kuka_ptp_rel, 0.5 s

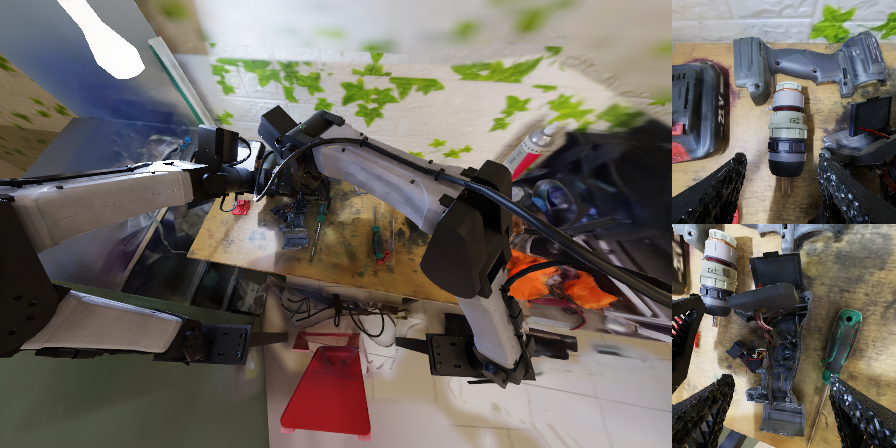R joints 50 133 123 -59 2 51, 350 100 104, 26 25 -93, 0 -97 -26, 76. L joints -12 95 55 -10 -1 -1, 414 226 79, 62 -12 -78, -19 -98 0, 57. Camera 34 -15 561, 45 5 -89, 4 -100 -3

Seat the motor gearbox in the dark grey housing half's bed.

R: GRIP(76.9)
L: PTP_REL {A1 -0.52, A2 3.75, A3 -3.76, A4 7.55, A5 -0.39, A6 -0.32}
L: GRIP(57.3)
